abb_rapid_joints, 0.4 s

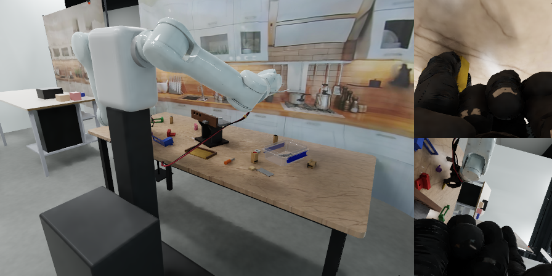R joints -44 -47 47 -69 44 -14 72, 432 -108 353, -70 69 17, -60 -71 38, 60, tips -26 -114 197, -25 -189 196, 6 -121 123, 17 -127 123, 27 -118 106. L joints 86 -97 -116 -85 91 44 -23, 415 464 11, 49 4 -87, -5 100 2, 11, tips 2 124 193, -7 150 197, 3 115 136, 20 117 137, 34 114 113. Camera -528 -766 485, 75 57 -34, 60 -80 0
T_ROB_R: MoveAbsJ [-44.2,-47.0,47.1,-68.7,43.5,-13.9,71.6], vmax, fine, tool0;
T_ROB_R: g_MoveTo 60.3;
T_ROB_R: Set_thumb [-26.1,-113.7,196.6];
T_ROB_R: Set_index [-25.2,-189.3,196.0];
T_ROB_R: Set_middle [5.6,-121.1,123.5];
T_ROB_R: Set_ring [17.4,-126.6,123.3];
T_ROB_R: Set_little [27.3,-118.5,105.6];
T_ROB_L: MoveAbsJ [86.4,-96.9,-116.0,-84.9,90.9,44.2,-23.2], vmax, fine, tool0;
T_ROB_L: g_MoveTo 11.3;
T_ROB_L: Set_thumb [2.4,123.7,193.2];
T_ROB_L: Set_index [-7.2,150.3,196.7];
T_ROB_L: Set_middle [3.2,114.8,136.1];
T_ROB_L: Set_ring [20.3,117.0,137.0];
T_ROB_L: Set_little [33.5,113.8,112.7];

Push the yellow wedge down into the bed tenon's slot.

T_ROB_R: g_MoveTo 62.0;
T_ROB_R: Set_thumb [-25.4,-113.6,196.7];
T_ROB_R: Set_index [-24.6,-188.6,196.0];
T_ROB_L: MoveAbsJ [87.9,-96.9,-114.7,-90.2,94.1,45.1,-28.7], vmax, fine, tool0;
T_ROB_L: g_MoveTo 0.0;
T_ROB_L: Set_index [-7.3,150.6,196.8];
T_ROB_L: Set_middle [3.1,114.8,136.0];
T_ROB_L: Set_little [33.5,113.8,112.6];
